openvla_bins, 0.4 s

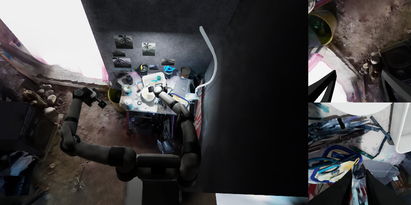R 84 -93 1380, 27 22 94, -7 -97 24, 21. L -417 -11 1190, -20 34 92, -59 71 -39, 70. Camera 1292, 2 -46 -89

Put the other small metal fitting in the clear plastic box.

161 114 136 132 124 147 18 128 128 128 128 128 128 198
